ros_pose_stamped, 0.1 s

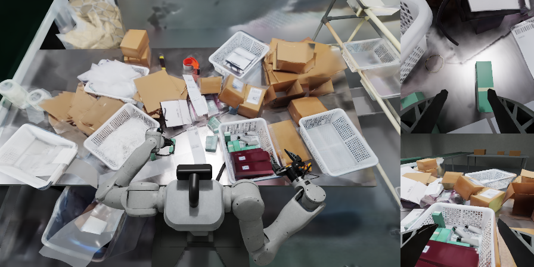R 256 -413 290, 90 34 -28, 35 -94 -1, 82. L 412 212 107, 41 -3 -91, -8 -100 0, 56. Camera -160 -40 1326, 46 2 -89, 0 -100 -2
right_pose: {position: {x: 0.2564, y: -0.4133, z: 0.2904}, orientation: {x: -0.787, y: -0.137, z: -0.591, w: 0.110}}
right_gripper: {position: 0.0822}
left_pose: {position: {x: 0.4119, y: 0.2119, z: 0.1066}, orientation: {x: 0.977, y: -0.041, z: 0.210, w: 0.007}}
left_gripper: {position: 0.0556}

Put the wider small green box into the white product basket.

left_pose: {position: {x: 0.4122, y: 0.1797, z: 0.0915}, orientation: {x: 0.983, y: -0.028, z: 0.184, w: 0.005}}
left_gripper: {position: 0.0475}
